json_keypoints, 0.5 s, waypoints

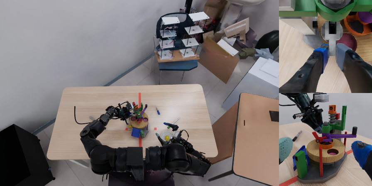R 227 -140 181, 60 78 16, 79 -61 -1, 83. L 361 60 111, 24 -56 -80, -92 -39 0, 8. Camera -131 -18 1224, 52 1 -86, -2 -100 -2
{"right": {"points": [154.5, -233.9, 161.8, 185.8, -108.6, 181.7, 267.9, -171.6, 180.4]}, "left": {"points": [332.7, 126.8, 207.1, 348.3, 54.8, 111.4, 373.8, 65.4, 111.6]}}

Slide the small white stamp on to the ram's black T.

{"right": {"points": [153.9, -233.8, 160.2, 185.7, -108.6, 180.7, 267.8, -172.5, 179.7]}, "left": {"points": [337.7, 115.2, 204.1, 356.9, 44.6, 108.5, 375.3, 52.4, 108.5]}}
